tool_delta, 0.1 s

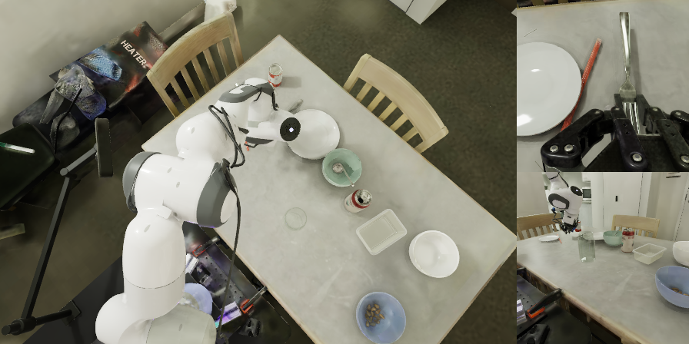R -13 1069 542, -30 78 55, 85 -4 53, 23. Camera 1107, -1 96 28, 100 1 0

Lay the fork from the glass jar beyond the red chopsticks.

R495504512501502507477
